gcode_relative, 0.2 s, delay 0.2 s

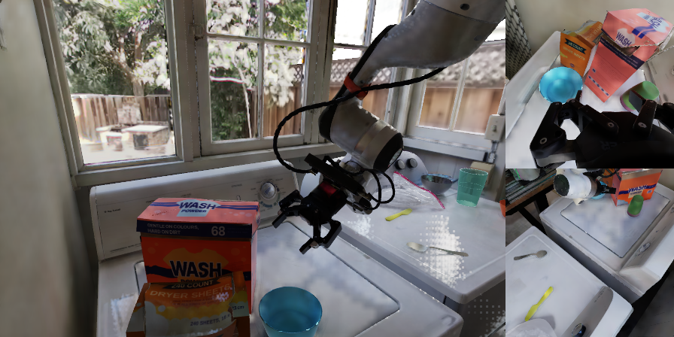R 494 166 135, -6 81 -58, 94 25 25, 85. Camera 34 437 465, 88 -36 -30, -38 -93 1

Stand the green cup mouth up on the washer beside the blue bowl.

G91 G1 X26.7 Y2.2 Z-8.0 A2.8 B3.2 C-2.6 S84.6
